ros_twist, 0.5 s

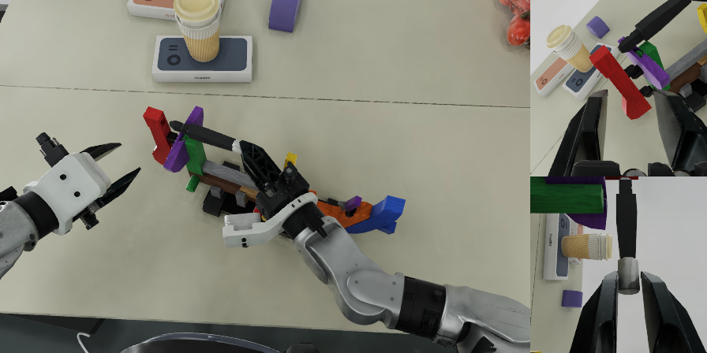R 321 44 178, 70 71 -1, 1 1 100, 13. L 276 185 199, 80 -46 -38, -60 -67 -45, 32. Camera 62 -18 683, 41 6 -91, 14 -99 0

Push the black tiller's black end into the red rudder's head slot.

right_twist: {linear: {x: 0.003, y: 0.016, z: 0.000}, angular: {x: 0.00, y: 0.00, z: 0.00}}
right_gripper: {position: 0.000}
left_twist: {linear: {x: 0.000, y: 0.000, z: 0.000}, angular: {x: 0.00, y: 0.00, z: 0.00}}
left_gripper: {position: 0.032}
